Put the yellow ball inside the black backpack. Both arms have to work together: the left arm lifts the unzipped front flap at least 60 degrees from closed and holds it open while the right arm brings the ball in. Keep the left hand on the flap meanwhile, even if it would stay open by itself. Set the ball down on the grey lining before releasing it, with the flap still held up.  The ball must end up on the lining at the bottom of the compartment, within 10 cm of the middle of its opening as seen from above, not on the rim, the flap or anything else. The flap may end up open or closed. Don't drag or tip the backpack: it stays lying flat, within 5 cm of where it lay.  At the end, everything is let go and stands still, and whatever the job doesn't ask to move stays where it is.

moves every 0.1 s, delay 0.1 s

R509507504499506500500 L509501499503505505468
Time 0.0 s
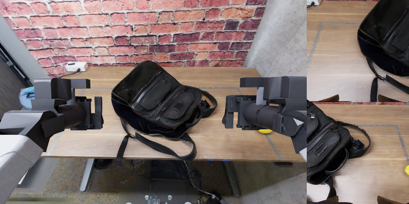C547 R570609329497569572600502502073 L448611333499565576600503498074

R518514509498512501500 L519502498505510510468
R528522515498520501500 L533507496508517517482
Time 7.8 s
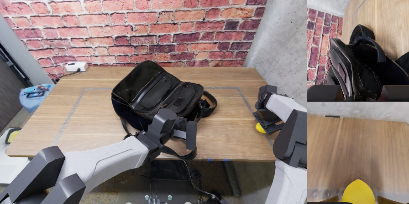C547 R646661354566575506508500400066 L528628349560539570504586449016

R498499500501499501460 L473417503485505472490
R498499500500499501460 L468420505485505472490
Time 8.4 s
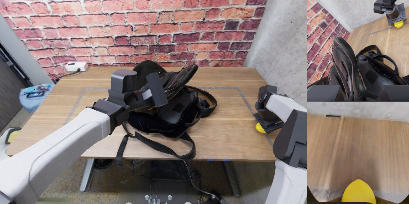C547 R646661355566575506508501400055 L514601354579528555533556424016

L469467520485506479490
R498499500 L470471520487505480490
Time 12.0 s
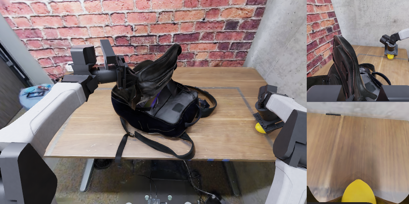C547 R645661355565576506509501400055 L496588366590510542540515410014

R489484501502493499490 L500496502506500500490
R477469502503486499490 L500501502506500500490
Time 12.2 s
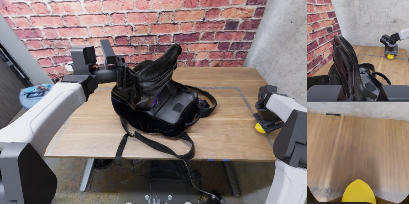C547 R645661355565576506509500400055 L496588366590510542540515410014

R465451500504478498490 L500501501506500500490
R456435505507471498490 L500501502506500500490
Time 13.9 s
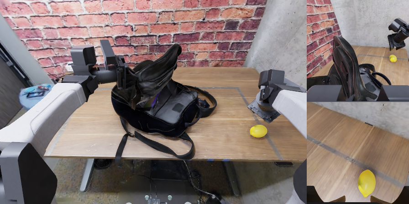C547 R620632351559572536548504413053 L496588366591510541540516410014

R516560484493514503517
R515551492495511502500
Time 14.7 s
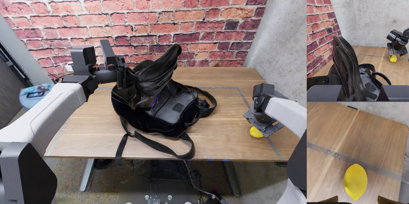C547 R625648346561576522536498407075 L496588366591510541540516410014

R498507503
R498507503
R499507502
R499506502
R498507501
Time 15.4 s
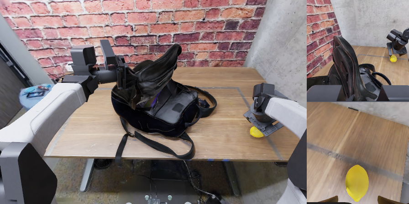C547 R625648347561576523536499407075 L496588366591510541540516410014

R497508499
R497508499
R497508499
R504520498499500501500
R511533498498500502500
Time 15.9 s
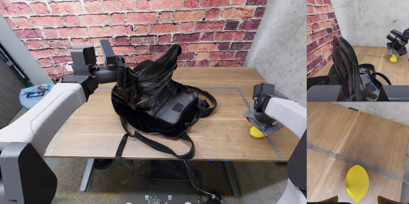C547 R625648347561575523536500407075 L496588366591510541540516410014

R516537499497500502500
R517539502497499502500
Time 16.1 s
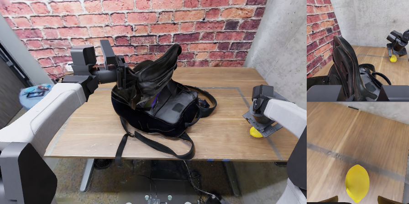C547 R626651347562575523536500407075 L496588366591510541540516410014

R516535502498499502500
R512530504499498502500
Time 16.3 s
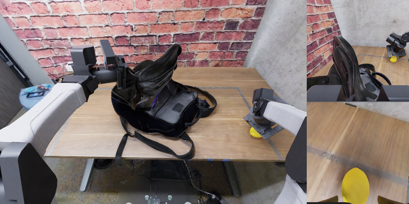C547 R629656347562576521534498406075 L496588366591510541540516410014

R509525505500497502500
R508523505500497503500
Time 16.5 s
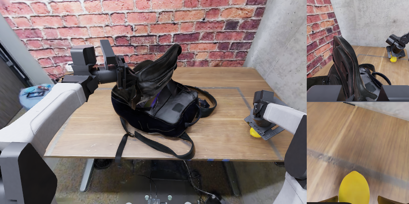C547 R631659347562575521534498406075 L496588366591510541540516410014

R507521504499497503500
R506520503499497503500
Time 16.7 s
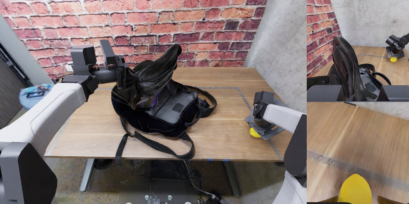C547 R633660348562575522534499406075 L496588366591510541540516410014

R502512504500497502500
R498504507501497501500
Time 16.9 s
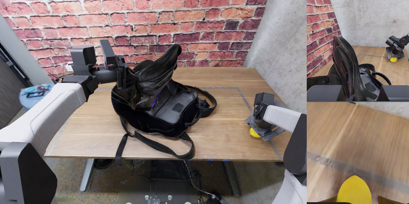C547 R634662348562575521534498406075 L496588366591510541540516410014

R497503506501497501500
R498504505501497501500
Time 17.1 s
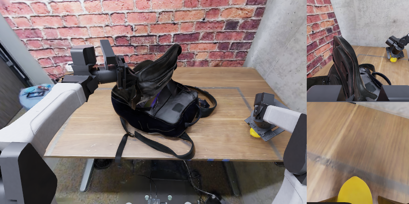C547 R634662348562575521534499406075 L496588366591510541540516410014

R499504503
R499504503
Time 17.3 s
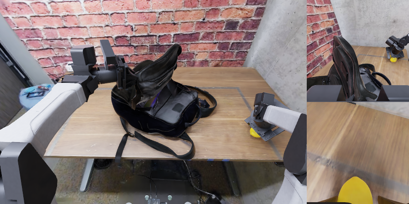C547 R634662349562575522534499406075 L496588366591510541540516410014

R499504502500498502460
R499505501500498502460
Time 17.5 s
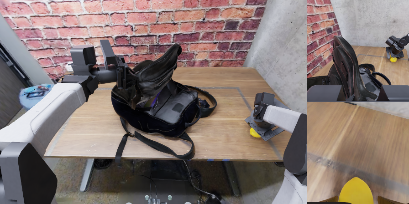C547 R634662349563575522534500406068 L496588366591510541540516410014

R498505501500498502460
R498505500499498502460
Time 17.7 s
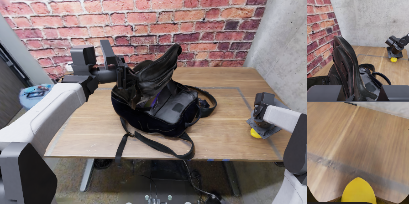C547 R634662349562575523534500406055 L496588366591510541540516410014

R498505500499498502460
R498505500499498502460
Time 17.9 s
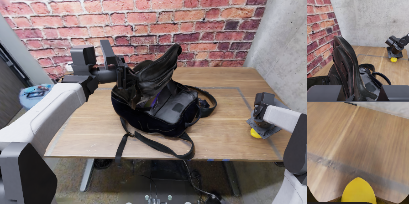C547 R634662349562575523534500406055 L496588366591510541540516410014

R498505500
R498505500
R498505500
R498505501
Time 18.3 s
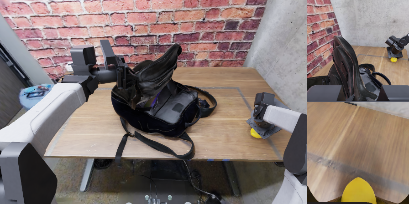C547 R634662349562575523534500406055 L496588366591510541540516410014

R497504501
R498504501
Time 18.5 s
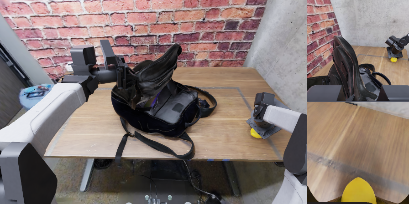C547 R634662349562575523535500406055 L496588366591510541540516410014

R498504501
R498504500
R498504501
R498504501
R498504500
R498504501
R498504501
R487489501500493501490
R476474501501487501490
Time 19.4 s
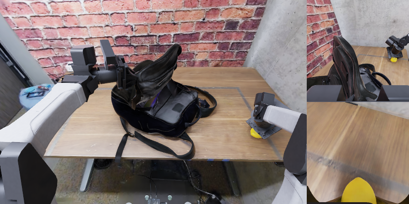C547 R634662349562575523535499406055 L496588366591510541540516410014

R464455498501480501490
R454437497502474501490
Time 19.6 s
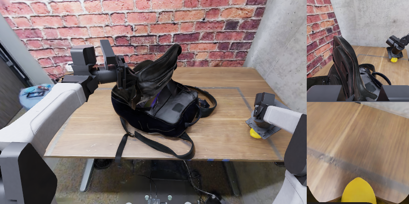C547 R631661349560576526540499409055 L496588366591510541540516410014

R446424501504469500490
R442424501504466499490
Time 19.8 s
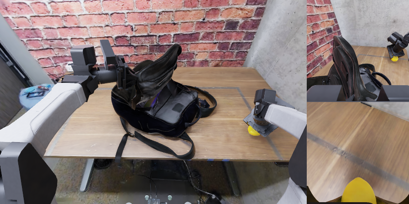C547 R624651350555576535552501415055 L496588366591510541540516410014

R434435503502462499490
R427447506500460499490
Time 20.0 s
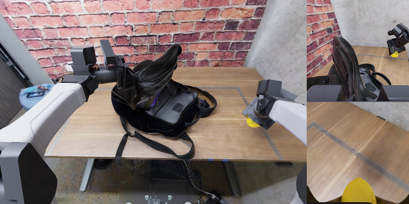C547 R615637352550572548566505425055 L496588366591510541540516410014

R420462512499458499490
R418467519501457499490
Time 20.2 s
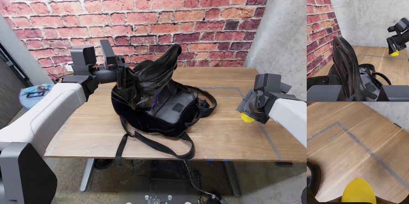C547 R603630354539572558580505440055 L496588366591510541540516410014

R417477527503457499490
R418485532504457499490
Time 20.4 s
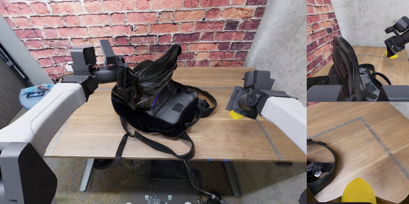C547 R589628357525572564591505459055 L496588366591510541540516410014

R418489535505458499490
R417493540505458499490
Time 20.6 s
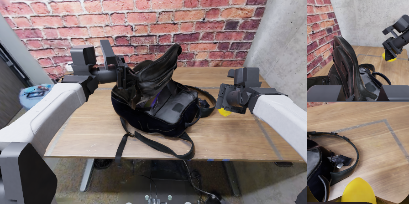C547 R575626360510572569598506480055 L496588366591510541540516410014

R417495540506458499490
R417493539506458500490
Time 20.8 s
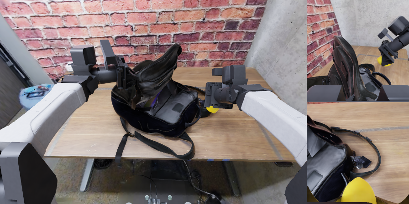C547 R562627365495572569600506501055 L496588366591510541540516410014

R421496536507461500490
R425501535508464500490
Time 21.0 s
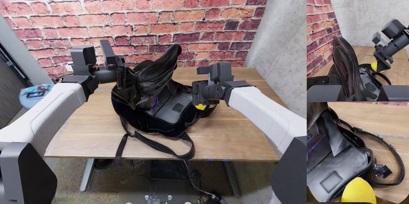C547 R549628370480571568597506522055 L496588366591510541540516410014

R437515527506471500490
R448526524505477500490
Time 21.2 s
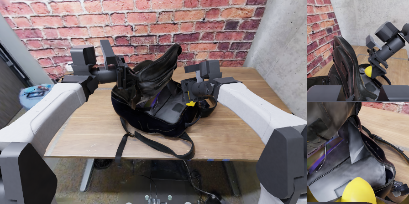C547 R537629374468569565592506539055 L496588366591510541540516410014

R464533517504485500490
R474535514503491500490
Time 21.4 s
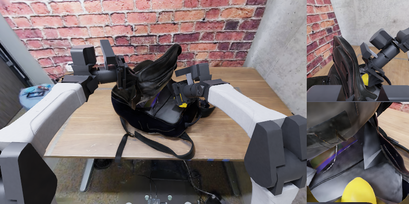C547 R530636376461570560587506549055 L496588366591510541540516410014

R482527512504495501490
R486524510504497501490
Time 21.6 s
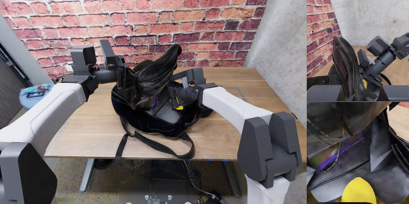C547 R527641377459569559585506553055 L496588366591510541540516410014

R488525507503498501490
R489531505
